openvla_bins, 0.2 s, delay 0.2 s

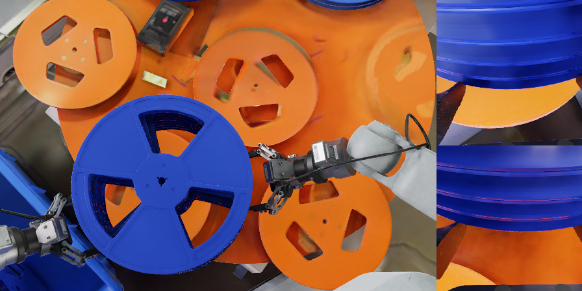R 45 85 1164, -80 24 55, -13 -96 23, 100. L -241 156 1145, 74 -16 65, 38 90 -21, 100. Camera 1206, 0 -23 -97

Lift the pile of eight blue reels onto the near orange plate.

161 136 126 129 129 134 255 160 130 127 129 130 134 255
